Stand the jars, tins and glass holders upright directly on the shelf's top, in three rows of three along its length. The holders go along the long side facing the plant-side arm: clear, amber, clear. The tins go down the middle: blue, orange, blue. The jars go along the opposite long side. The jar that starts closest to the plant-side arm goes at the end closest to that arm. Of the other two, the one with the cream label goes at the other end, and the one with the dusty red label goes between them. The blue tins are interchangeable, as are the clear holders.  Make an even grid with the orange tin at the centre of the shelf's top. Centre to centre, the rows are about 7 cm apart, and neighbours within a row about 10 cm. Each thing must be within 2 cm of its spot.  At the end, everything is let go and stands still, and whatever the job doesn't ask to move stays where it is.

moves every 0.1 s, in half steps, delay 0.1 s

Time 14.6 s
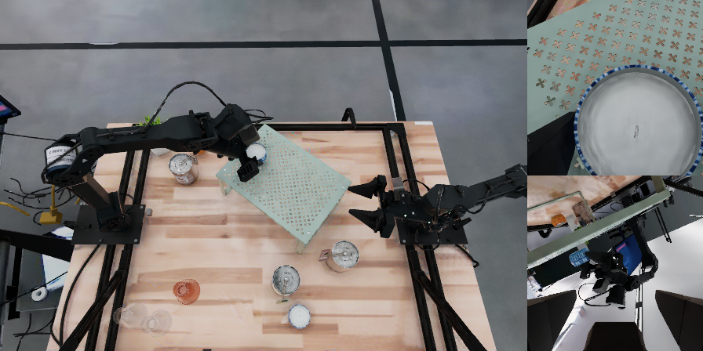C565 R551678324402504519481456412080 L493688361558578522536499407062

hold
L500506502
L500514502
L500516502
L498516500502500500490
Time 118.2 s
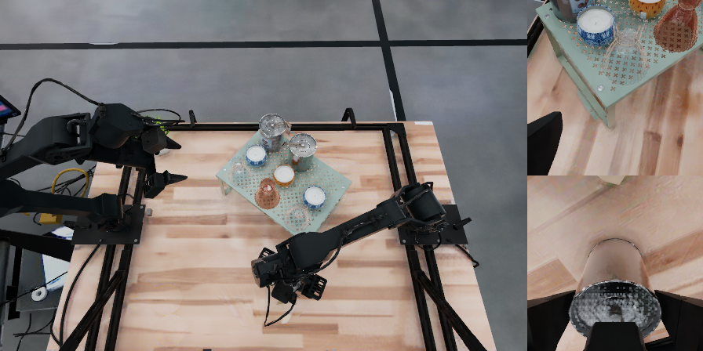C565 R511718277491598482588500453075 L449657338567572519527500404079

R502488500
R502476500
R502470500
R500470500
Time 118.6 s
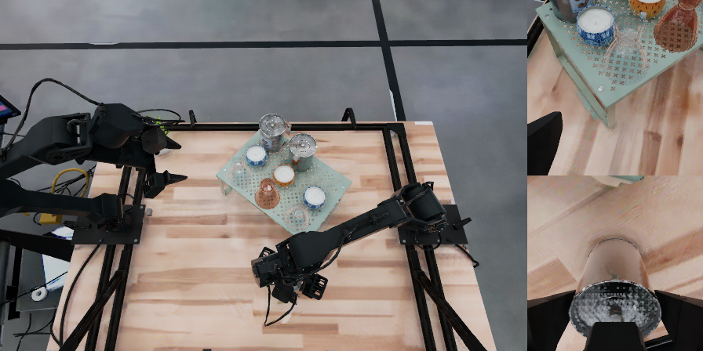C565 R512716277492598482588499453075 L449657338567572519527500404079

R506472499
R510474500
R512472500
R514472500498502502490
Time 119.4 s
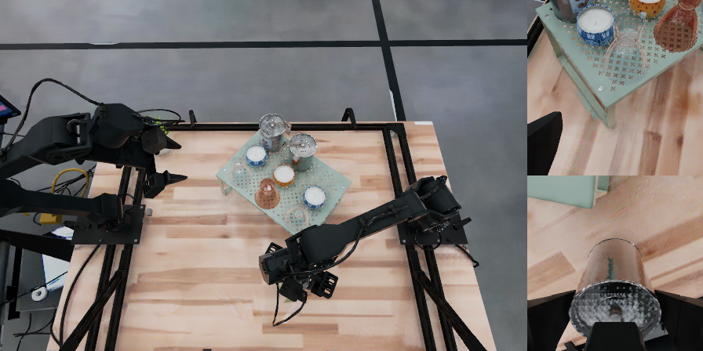C565 R516706278491598482588500452075 L449657338567572519527500404079

R514478502500502500490
R518476501
R521476503500504500490
R519474505
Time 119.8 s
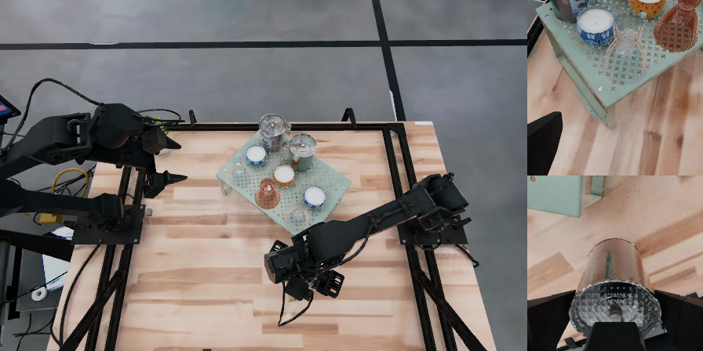C565 R520701278490598482587499451075 L449657338567572519527500404079

R519476503
R516474501500502500490
R516476501
R517476505500504500490
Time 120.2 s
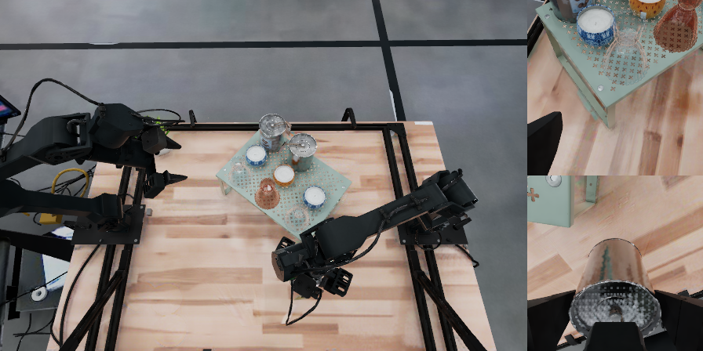C565 R523697279491598482586499450075 L449657338567572519527500404079

R520478509498506500490
R520478509
R520480509500506500490
R520480509
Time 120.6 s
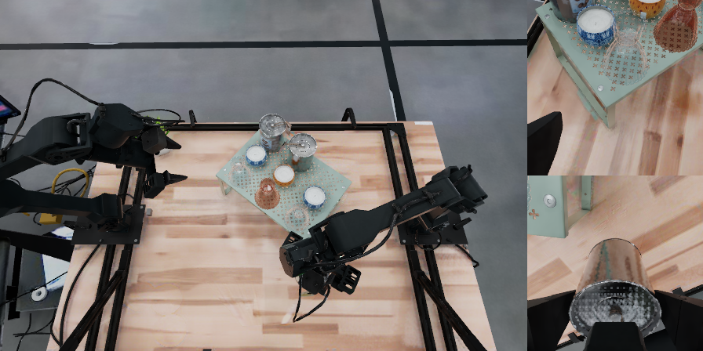C565 R527692281490598482585499447075 L449657338567572519527500404079

R520478511500506500490
R520478511
R519480507500506502490
R518482511500508500490
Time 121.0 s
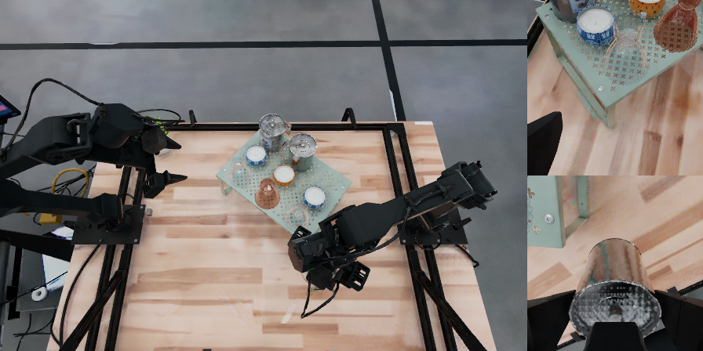C565 R530689282489598483583499444075 L449657338567572519527500404079

R519484515500508500490
R517482516498508500490
R519484517498508500490
R519484517500508500490
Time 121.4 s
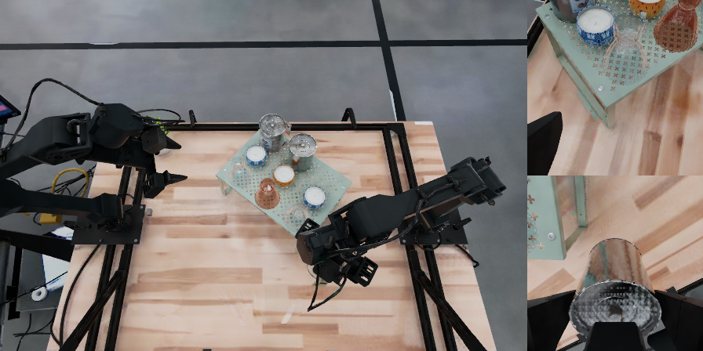C565 R534685286488598484580500439075 L449657338567572519527500404079

R519482515500508500490
R517482516500508500490
R517482516498508502490
R517486517500508502490
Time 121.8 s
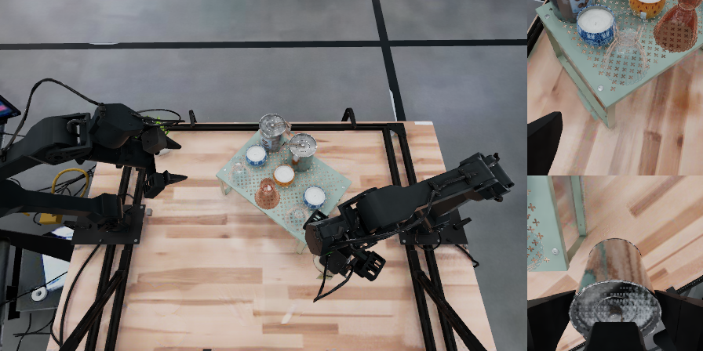C565 R537682289488598484576499435075 L449657338567572519527500404079

R516488522500510500490
R516488524500512500490
R516486524500512500490
R516488522500510500490
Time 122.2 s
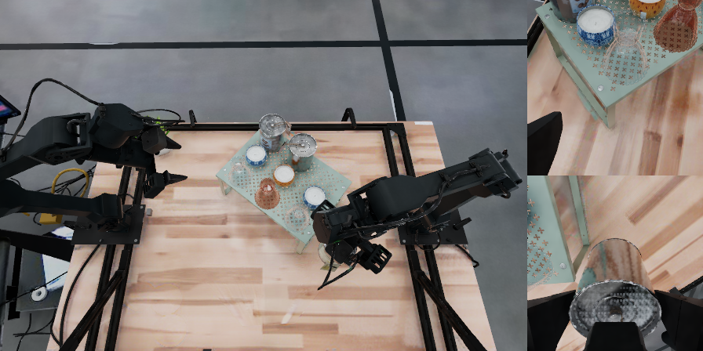C565 R541680293486598486571500430075 L449657338567572519527500404079

R516488522500510500490
R516488522500510500490
R511488518500510502490
R511490518500510500490
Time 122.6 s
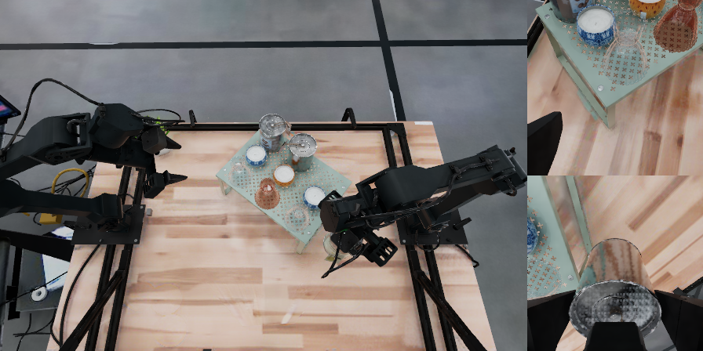C565 R544677298485598487565500424075 L449657338567572519527500404079

R511490520498510500490
R514490524498512500490
R514492524500512500490
R512490524500512502490
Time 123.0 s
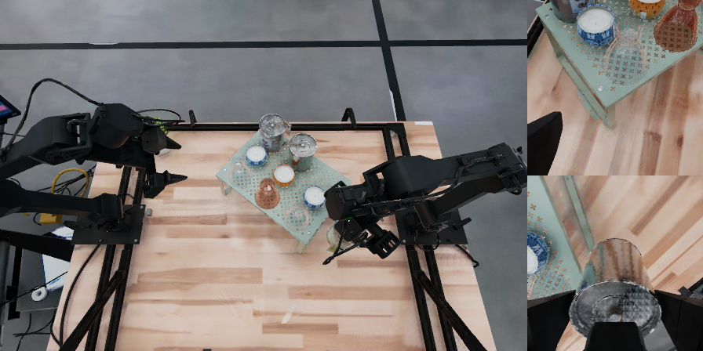C565 R546676302485598488560499420075 L449657338567572519527500404079

R512490526500512502490
R511492520500510500490
R509492521500510500490
R510494523500512500490
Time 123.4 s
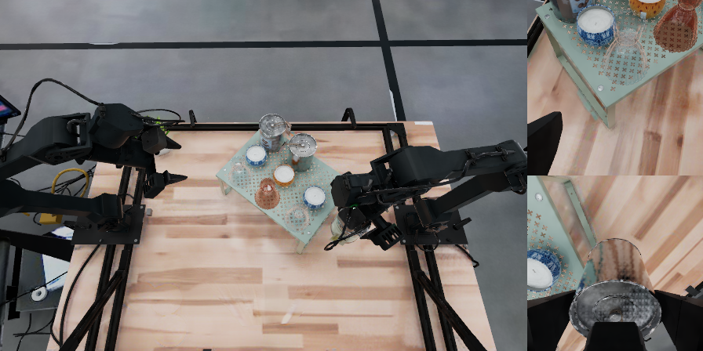C565 R549674307484598489553500416075 L449657338567572519527500404079

R510492527500514500490
R510494527500514500490
R508492527500514502490
R508492525500514502490
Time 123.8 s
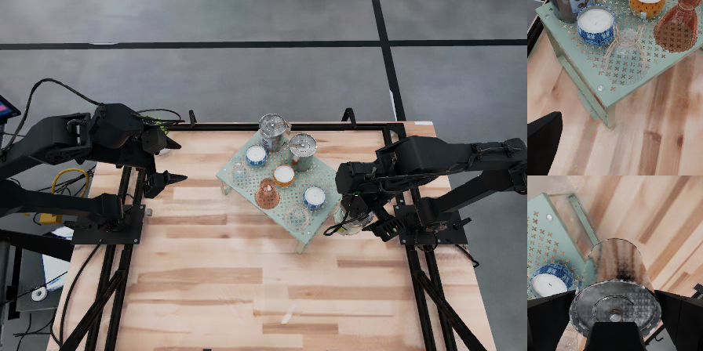C565 R551673312483598491545500411075 L449657338567572519527500404079

R508492525500514500490
R509494529500514500490
R507494529500516500490
R506494527498516500490
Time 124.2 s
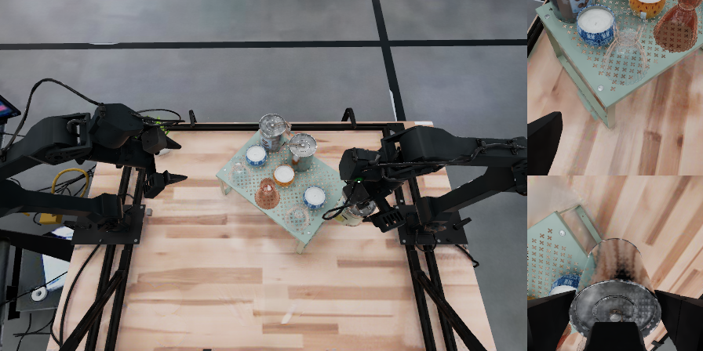C565 R553671318482598493535500406075 L449657338567572519527500404079

R506492527500516502490
R505494517500510502490
R501494518500512502490
R500496526500514500490
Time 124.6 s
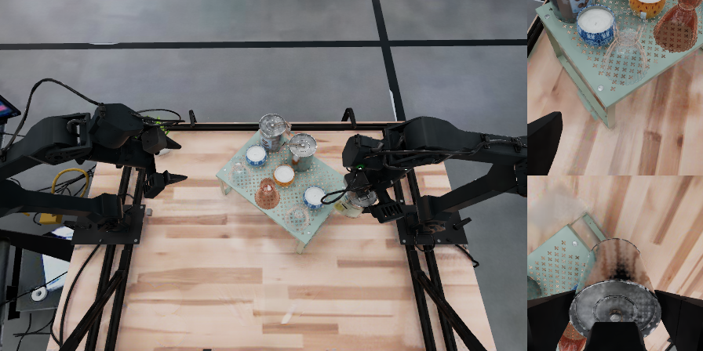C565 R554671323481598495527500404075 L449657338567572519527500404079

R501496530500518500490
R501496530500518500490
R500496522500514502490
R495496521498514502490
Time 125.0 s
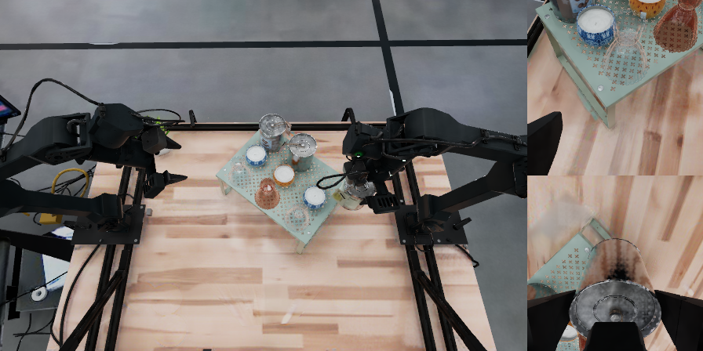C565 R554670328480598496516500401075 L449657338567572519527500404079

R492496526500518500490
R491498530500520500490
R491498530500520500490
R488500526500520502490
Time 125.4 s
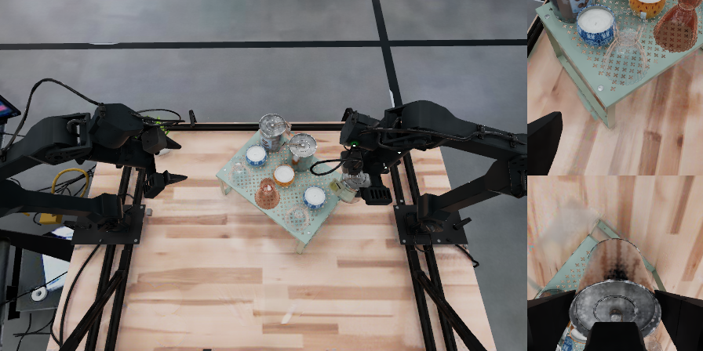C565 R553670333480598499504499400075 L449657338567572519527500404079

R484500525500520502490
R483504523500520500490
R483502523500518502490
R488502516500512502490
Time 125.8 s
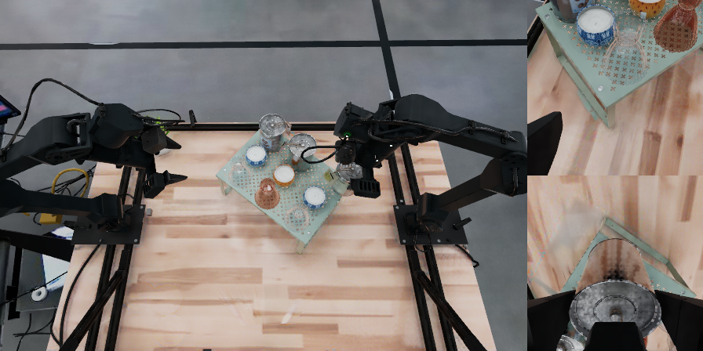C565 R550670338480598502490500400075 L449657338567572519527500404079

R488502512500510502490
R486504512500510500490
R486506512500512500490
R487506510500510502490
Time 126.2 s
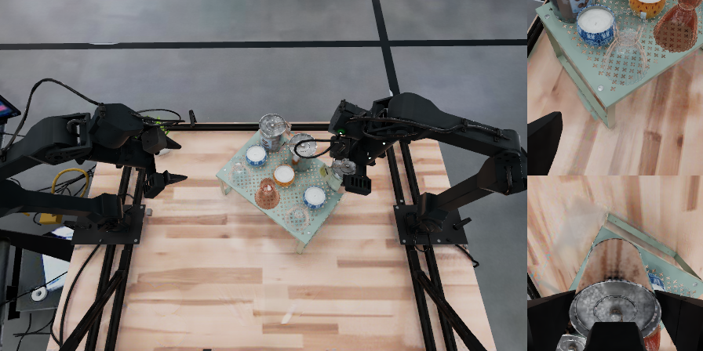C565 R548672340480598503482500402075 L449657338567572519527500404079

R487504508500508502490
R489504508500508500490
R489504508500508500490
R489504508500508502490
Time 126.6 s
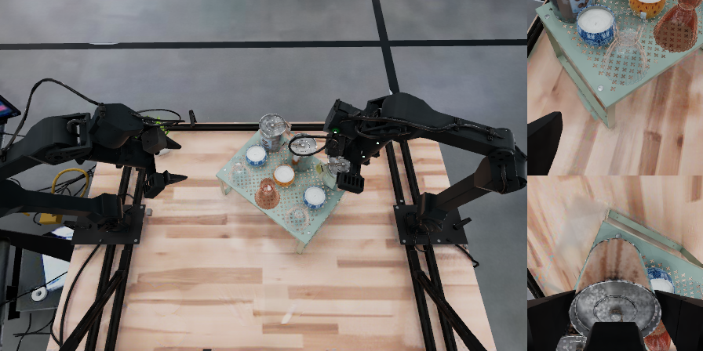C565 R546673342480598504476500403075 L449657338567572519527500404079

R491502508
R495500505500502500490
R496504503500502500490
R494506501
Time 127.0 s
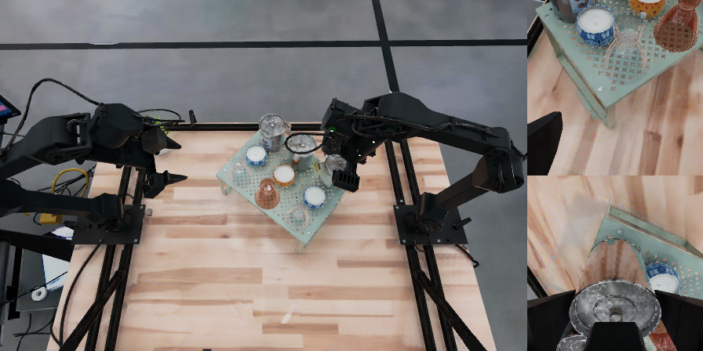C565 R544674343480598505473500404075 L449657338567572519527500404079

R494508501500502500490
R494506503500504500490
R494508503
R496508503
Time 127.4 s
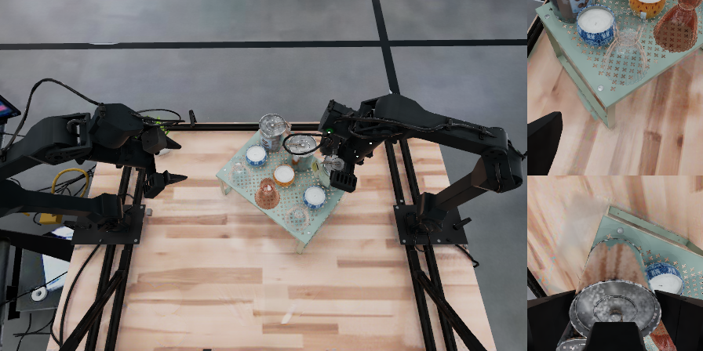C565 R543675344481598505471500404075 L449657338567572519527500404079

R496506503500502502490
R494506503
R494506501500502502490
hold
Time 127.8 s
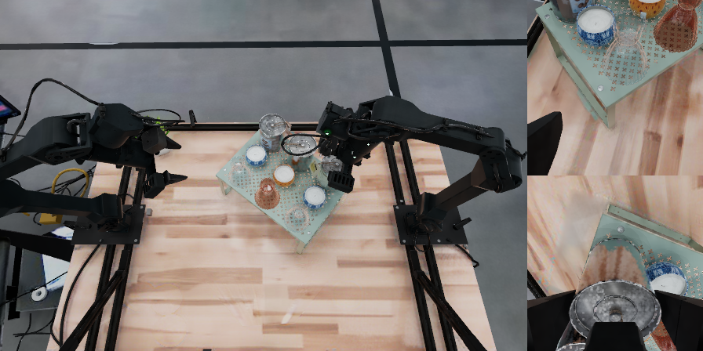C565 R543677344480598506470500405075 L449657338567572519527500404079

hold
hold
hold
R500506500
R500516502
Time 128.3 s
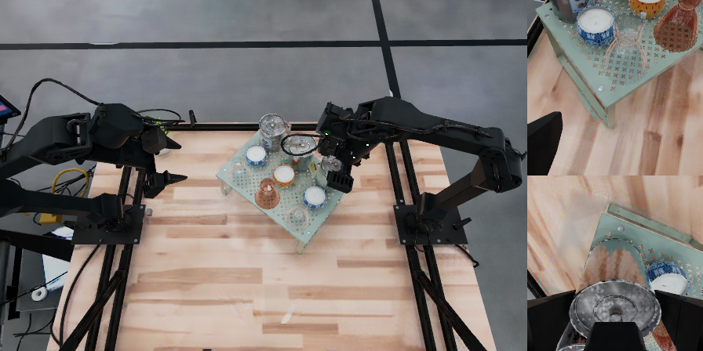C565 R543677344480598506469500405075 L449657338567572519527500404079

R500518502
R500514500
R500508498500500500514
R500502498500500500507
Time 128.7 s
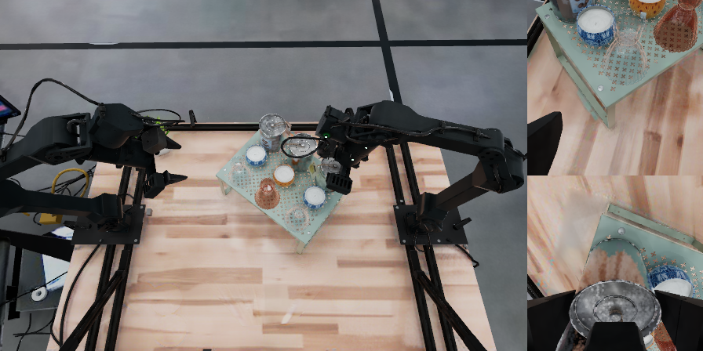C565 R543680345480598506469500405075 L449657338567572519527500404079

R500502500500500498506
hold
hold
hold
